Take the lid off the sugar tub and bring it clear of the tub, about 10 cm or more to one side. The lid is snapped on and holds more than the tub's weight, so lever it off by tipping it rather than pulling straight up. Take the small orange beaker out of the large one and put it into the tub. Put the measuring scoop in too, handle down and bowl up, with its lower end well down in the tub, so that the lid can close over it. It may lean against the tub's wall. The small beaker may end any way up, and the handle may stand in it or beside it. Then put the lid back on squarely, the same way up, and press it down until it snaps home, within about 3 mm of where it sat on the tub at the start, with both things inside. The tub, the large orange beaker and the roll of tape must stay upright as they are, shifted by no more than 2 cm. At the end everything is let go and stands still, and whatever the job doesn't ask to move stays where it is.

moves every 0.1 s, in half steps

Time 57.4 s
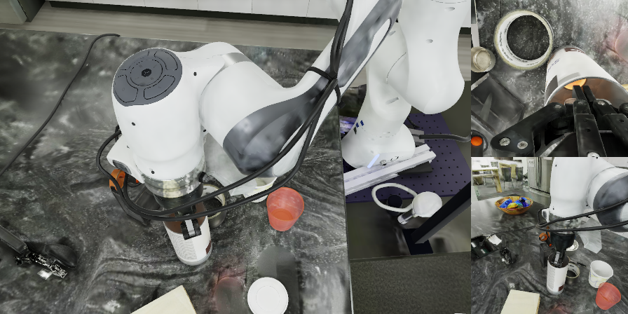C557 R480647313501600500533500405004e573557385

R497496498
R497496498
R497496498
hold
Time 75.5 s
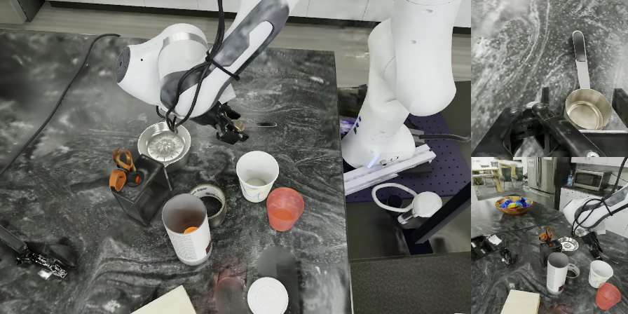C557 R505677389566573517528498404067e560561394

R479482491509502489500
R486480492506502492500
R493480492506502495500
R496482495506502495500
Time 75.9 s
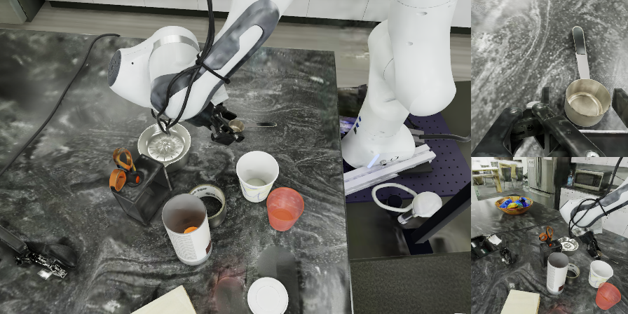C557 R503676389567572518527498404067e557563393

R499484494506502495500
R499484494506502495500
R498488496505500496500
R497494498
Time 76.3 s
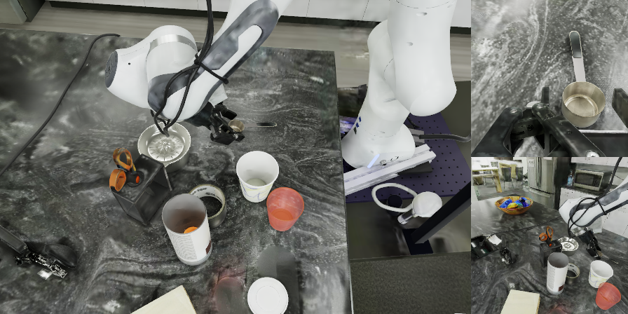C557 R503674388568571519527500404067e557563393

hold
hold
hold
hold
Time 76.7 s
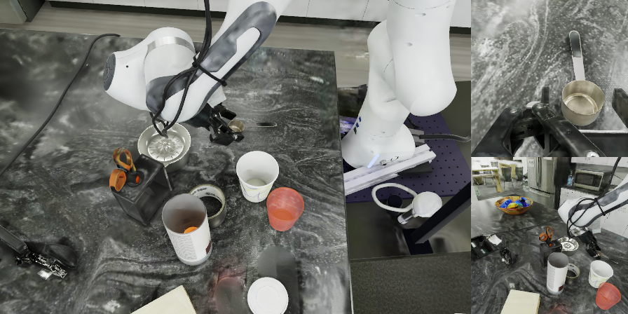C557 R503674388569570520527501404067e556564392

hold
hold
hold
R502498501498500499460
R502498501498500499460
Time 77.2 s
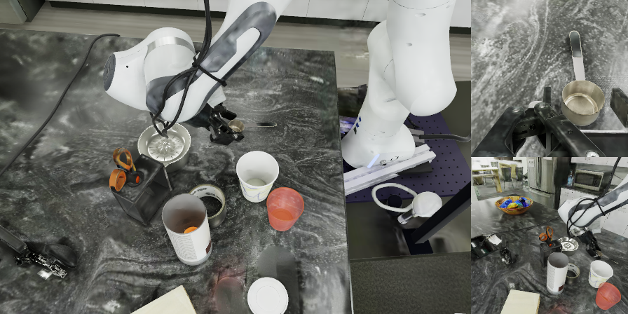C557 R503674388569570520527501404059e556564392

R502498501500500500460
R500500500500500500460
R500500500500500500460
R500500500500500500460
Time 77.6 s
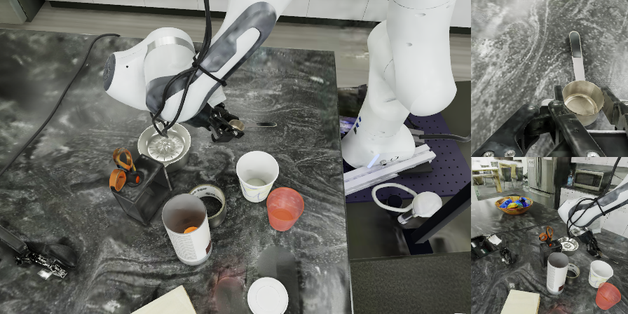C557 R503674388569570520527501404043e556564392

R500500500500500500460
R500500500500500500460
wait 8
R500478500
R500456500
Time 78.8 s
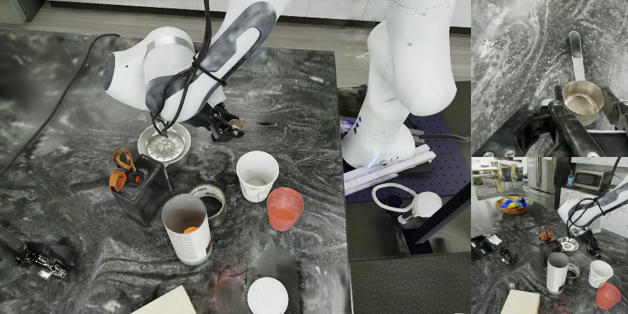C557 R503673388569570520527501404043e557563392

R498422499498500503490
R498396496497498508490
R497370488491496518490
R497354480485494529490
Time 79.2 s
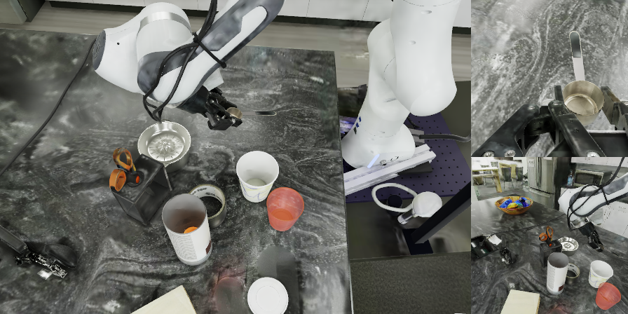C557 R501660387567572519527501404043e562561394

R497346468481490538490
R500344454479490544490
R501350440476488547490
R498360430475488549490
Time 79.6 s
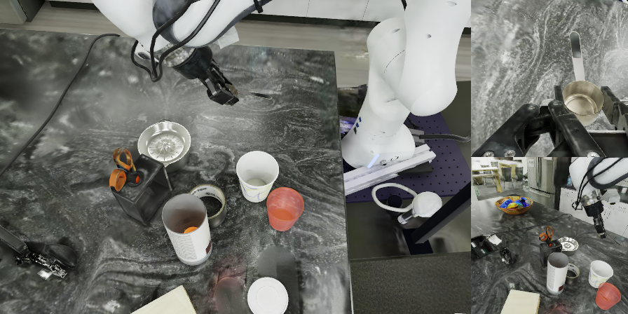C557 R499637382549586516532500405043e579555396

R493374424475488549490
R485388421474488550490
R478398415471488551490
R474404412471488551490
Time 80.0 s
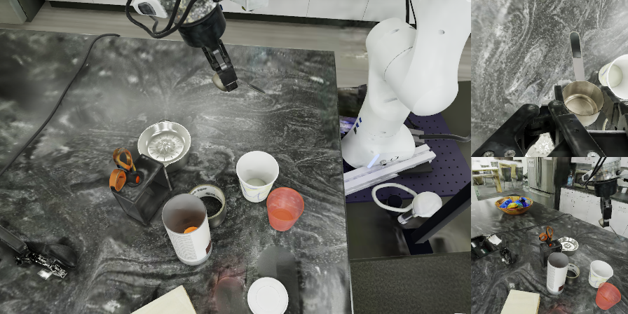C557 R497618372526596509537498407043e594552399

R471408407473486552490
R470410401473486552490
R468414394474486550490
R469416390474488550490
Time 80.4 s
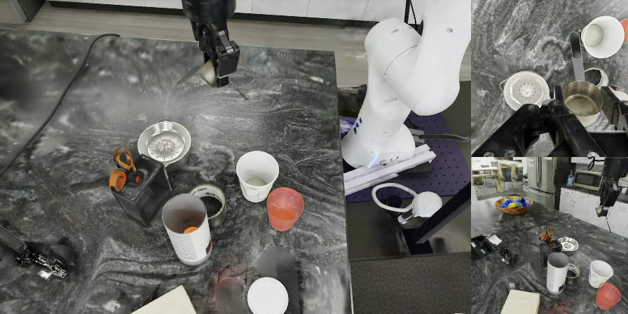C557 R492603359500600499544499410043e603553401

R466422380474488550490
R464424374474490550490
R467442379476492544490
R473460388479492537490
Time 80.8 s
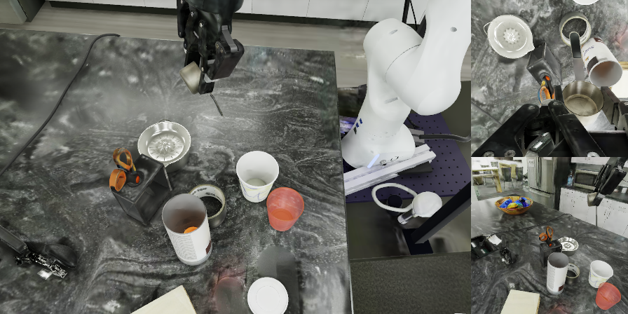C557 R487590342477597488549501413043e608553402

R474472396480494533490
R482486425483496522490
R482500425484496521490
R478508417484496521490
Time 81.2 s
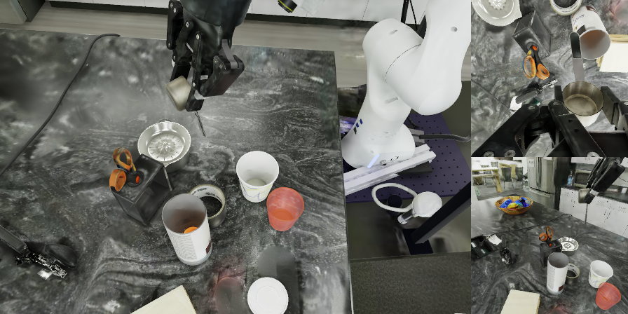C557 R483587330466592482551503414043e608553401

R475514405483496522490
R481516423488498516490
R481538433490498510490
R479556439492500507490
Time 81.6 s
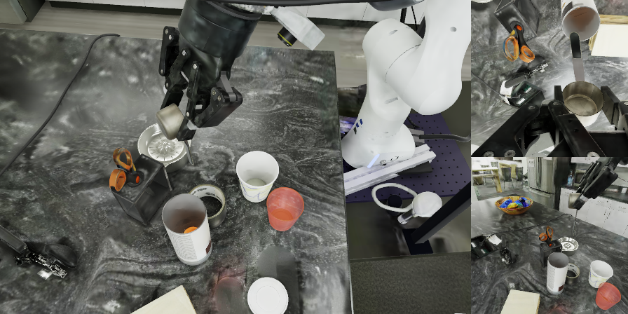C557 R481589320460589478553502415043e607553399

R476572436494500505490
R481560450496500505490
R484570462496500505490
R487578475496502505490
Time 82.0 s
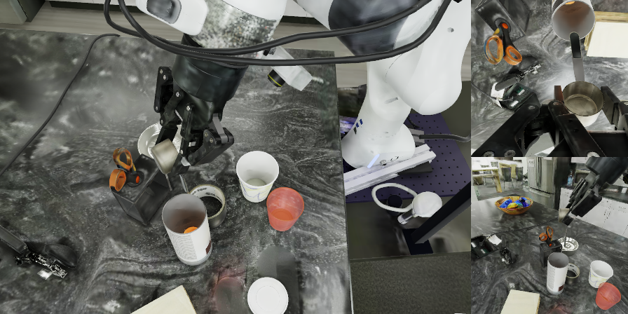C557 R479599313460589476553501415043e604553397

R492586481496502505490
R495592486498502506490
R497588490498500506490
R499578494498500506490
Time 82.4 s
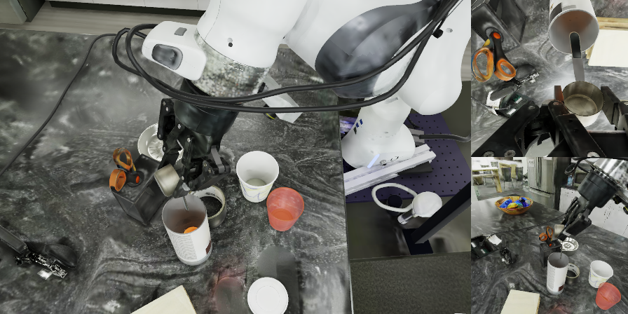C557 R478611312460589477553502415043e602553397

R501566496496500505490
R500554497496502505490
R501544496496502505490
R499536494496502505490
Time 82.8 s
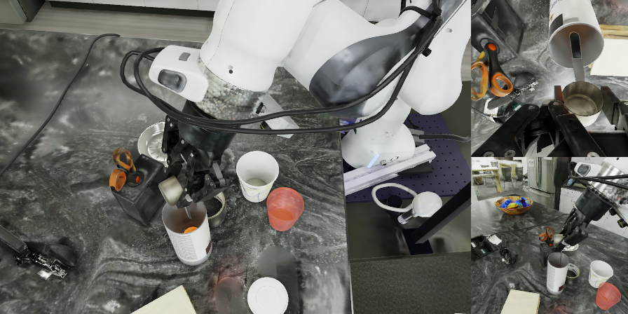C557 R478619312460589477553501415043e602553396

R499528494498500506490
R499526494498500506490
R499524494496500505490
R499526494496502505490
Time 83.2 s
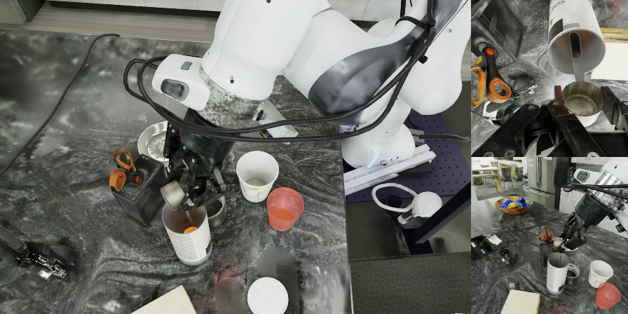C557 R478622312460589477553502415043e601553396

R498526496496502505490
R499522494496502505490
R499516494496500505490
R499510494496500505490
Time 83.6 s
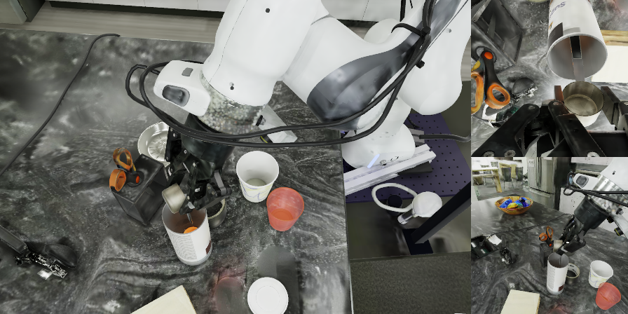C557 R478624312460589477553501415043e601553396

R498508496498500506490
R499506494498500506490
R499506494496500505490
R501508496
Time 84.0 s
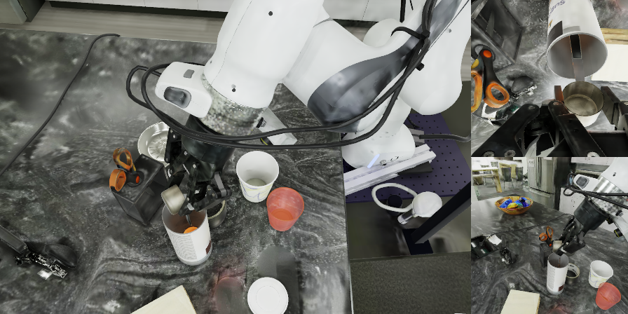C557 R478624311459588476553502415043e601553396

R501506498
hold
hold
hold
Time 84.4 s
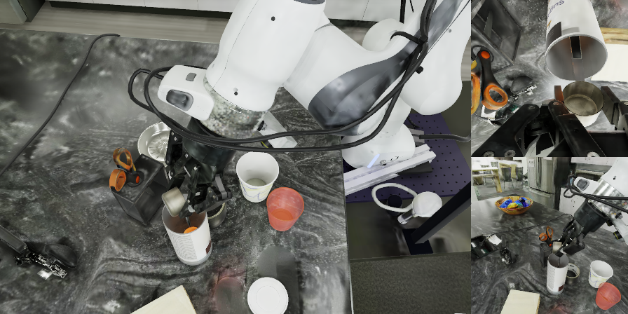C557 R478625311458587475553501415043e601553396

R500496503
hold
R502496501
hold
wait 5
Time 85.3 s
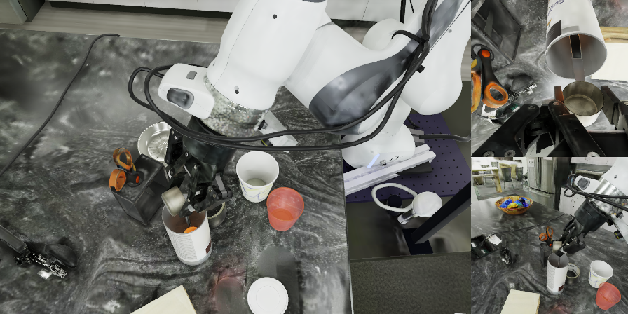C557 R478625311458587475553501415043e601553396

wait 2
R500520503
R500536503
R500538503
R497540498
R494538495
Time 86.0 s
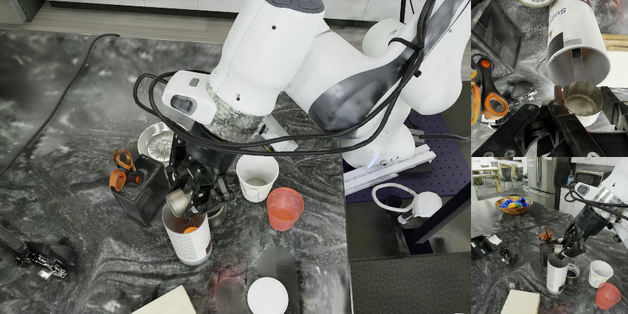C557 R479629312459588476553502415043e601553396

R493536492
R493534492
R492528491
R492526491
